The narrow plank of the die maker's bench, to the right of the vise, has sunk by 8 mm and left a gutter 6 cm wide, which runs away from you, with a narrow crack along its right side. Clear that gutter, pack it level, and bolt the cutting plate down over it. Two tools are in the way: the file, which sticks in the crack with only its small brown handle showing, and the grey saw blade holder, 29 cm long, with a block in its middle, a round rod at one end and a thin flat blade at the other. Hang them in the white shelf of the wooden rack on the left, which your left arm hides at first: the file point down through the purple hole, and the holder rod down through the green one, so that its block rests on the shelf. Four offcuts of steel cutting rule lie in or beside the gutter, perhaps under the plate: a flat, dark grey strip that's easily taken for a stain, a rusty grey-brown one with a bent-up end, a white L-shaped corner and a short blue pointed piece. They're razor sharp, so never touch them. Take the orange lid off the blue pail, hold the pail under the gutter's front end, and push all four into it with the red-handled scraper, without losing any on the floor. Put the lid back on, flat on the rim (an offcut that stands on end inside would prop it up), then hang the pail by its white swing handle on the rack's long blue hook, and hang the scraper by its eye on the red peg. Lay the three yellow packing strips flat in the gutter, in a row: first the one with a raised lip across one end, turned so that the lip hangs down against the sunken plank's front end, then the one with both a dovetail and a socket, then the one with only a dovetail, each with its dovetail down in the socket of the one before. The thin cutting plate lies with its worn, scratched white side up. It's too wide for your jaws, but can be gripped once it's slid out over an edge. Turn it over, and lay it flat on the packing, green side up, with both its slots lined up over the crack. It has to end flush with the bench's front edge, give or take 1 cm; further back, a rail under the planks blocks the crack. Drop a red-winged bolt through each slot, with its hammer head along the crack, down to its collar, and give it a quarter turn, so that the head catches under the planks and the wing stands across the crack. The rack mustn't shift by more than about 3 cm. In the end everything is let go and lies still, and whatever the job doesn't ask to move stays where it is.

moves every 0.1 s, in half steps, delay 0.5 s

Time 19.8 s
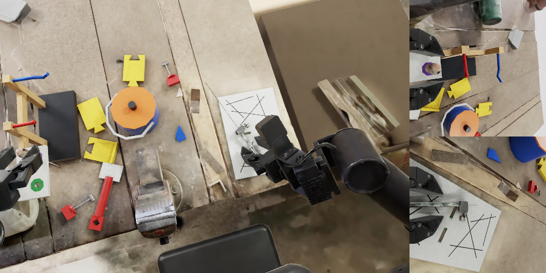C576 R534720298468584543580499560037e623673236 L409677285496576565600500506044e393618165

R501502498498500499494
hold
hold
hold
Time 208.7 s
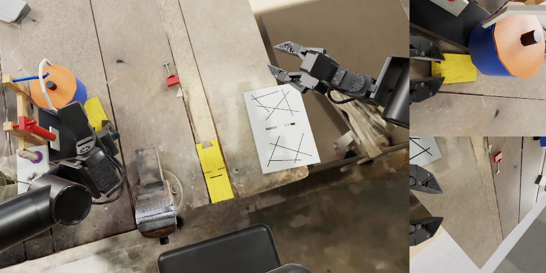C576 R547700352442557558541459582041e632612264 L431722310473578556590500543029e401622223

hold
hold
hold
hold
hold
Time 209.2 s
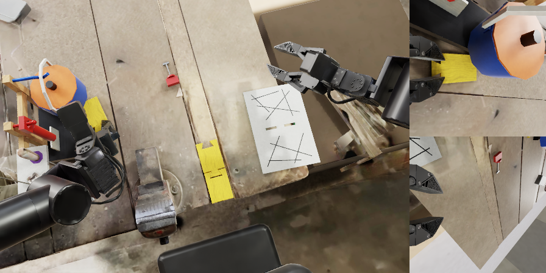C576 R547700352442557558541459582041e632612264 L431722310473579556590500543029e401622223

L523498503500504500490
L544494508500508500490
L565494521500514500490
L571494532502514501490
L553494529502510501490
L546496526503510499490e516512520
L541496526503508499490e515514517
L540498523501508498490
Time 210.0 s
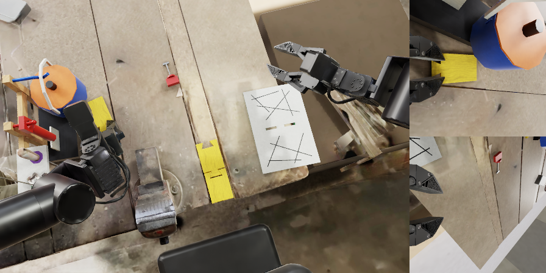C576 R547700352442557558541459582041e632612264 L438722311476579556592501539029e403622226

L533498518500506500490
L523494516502504501490
L522496514
L518498514503504499490
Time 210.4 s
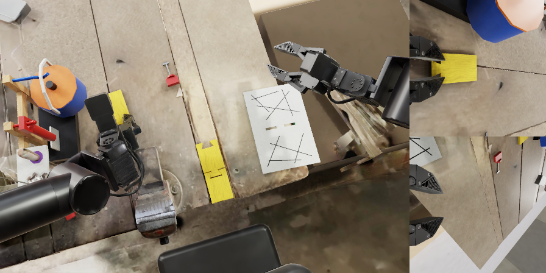C576 R547700352442557558541459582041e632612264 L447721316480579558595500532029e407623231

L517498511
L515500511502504501490
L518500510
L518502508
